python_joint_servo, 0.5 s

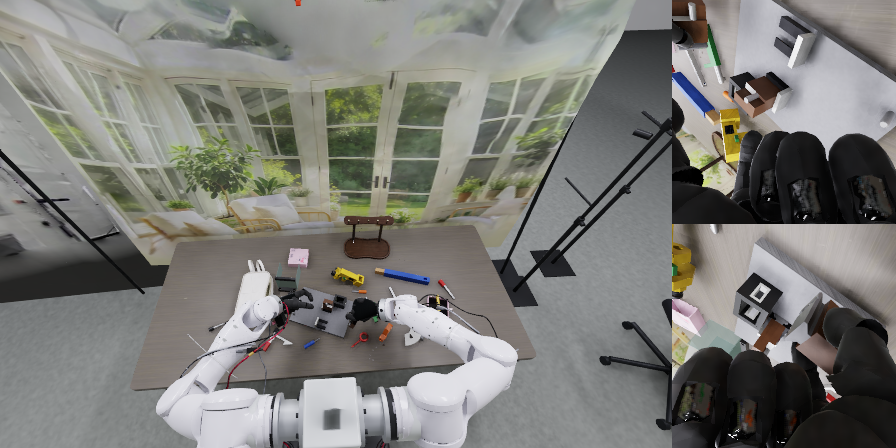R joints -48 -35 14 -93 -78 -25 -21, 402 -102 85, 3 20 -98, -43 -88 -19, 20, tips -15 -134 206, -4 -156 196, -10 -118 108, 4 -116 107, 15 -113 96. L joints 73 -45 -53 -100 -2 25 -28, 429 81 134, -22 -92 -32, 77 4 -64, 57, tips -36 124 201, -17 184 195, -8 128 111, 4 125 96, 20 119 86. Camera -103 -8 1268, 65 -3 -76, -5 -100 -1
right.servo_j([-0.846, -0.605, 0.252, -1.625, -1.369, -0.437, -0.366])
right.gripper.move(0.020)
right.move_thumb(-0.015, -0.134, 0.206)
right.move_index(-0.004, -0.156, 0.196)
right.move_middle(-0.010, -0.118, 0.108)
right.move_ring(0.004, -0.116, 0.107)
right.move_little(0.015, -0.113, 0.096)
left.servo_j([1.279, -0.793, -0.921, -1.746, -0.042, 0.438, -0.493])
left.gripper.move(0.057)
left.move_thumb(-0.036, 0.124, 0.201)
left.move_index(-0.017, 0.184, 0.195)
left.move_middle(-0.008, 0.128, 0.111)
left.move_ring(0.004, 0.125, 0.096)
left.move_little(0.020, 0.119, 0.086)

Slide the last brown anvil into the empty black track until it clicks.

right.servo_j([-0.964, -0.553, 0.320, -1.849, -1.008, -0.230, -0.038])
right.gripper.move(0.000)
right.move_thumb(-0.015, -0.134, 0.205)
left.servo_j([1.382, -0.668, -0.881, -1.955, 0.168, 0.301, -0.307])
